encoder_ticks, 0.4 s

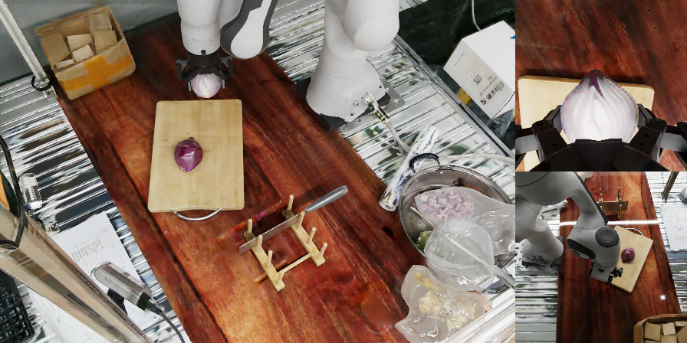R joints -17 -5 -11 -167 -4 163 43, 307 -153 102, 1 -1 -100, -93 37 -1, 77. Camera 578 556 1000, -25 -41 -88, -87 49 2
1855,1987,1928,145,1999,3898,2541,77

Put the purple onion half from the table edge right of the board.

1819,2072,1883,195,2036,3930,2484,38
